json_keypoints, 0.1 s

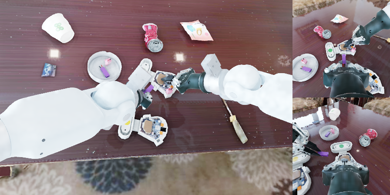R 611 -64 32, 44 52 -73, 76 -65 0, 0. L 550 6 57, 46 -45 -76, -70 -71 -1, 13. Camera 156 200 866, 41 -21 -89, -10 -98 19
{"right": {"points": [557.8, -126.1, 120.2, 603.0, -57.3, 32.4, 618.2, -70.3, 32.3]}, "left": {"points": [494.6, 60.2, 148.9, 538.1, -5.7, 57.1, 561.6, 17.9, 57.3]}}

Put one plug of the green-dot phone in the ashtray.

{"right": {"points": [554.9, -128.1, 115.5, 599.2, -60.1, 26.5, 614.4, -73.2, 26.4]}, "left": {"points": [499.0, 65.2, 149.6, 547.0, 3.7, 57.9, 561.1, 17.9, 58.0]}}
